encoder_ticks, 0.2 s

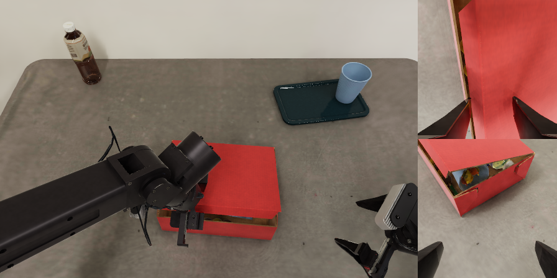R joints -22 49 44 -66 -43 -66, 195 -255 174, 46 54 -71, 77 -64 1, 87. L joints -50 92 75 -51 -3 -132, 247 25 147, 26 -24 -94, 95 -9 28, 39. Camera 1 -4 718, 57 2 -82, 1 -100 -1
1792,2605,2554,1299,1558,1301,87,1480,3090,2902,1463,2008,548,39

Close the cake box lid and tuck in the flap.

1792,2605,2554,1299,1558,1301,88,1475,3084,2872,1491,1997,540,38
